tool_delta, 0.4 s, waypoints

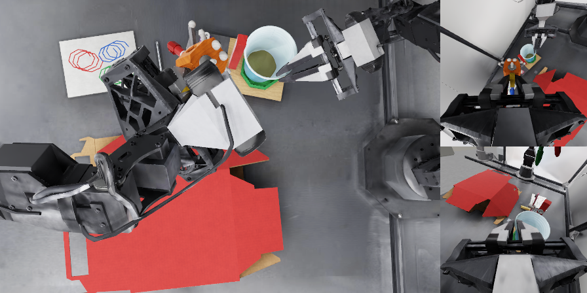R 160 721 166, -84 40 -36, -46 -17 87, 4. L -2 514 110, 28 72 64, 58 40 -71, 12. Camera 867, 7 100 6, 100 -7 0

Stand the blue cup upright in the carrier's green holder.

R496496502500500502496 L546510524517525474488
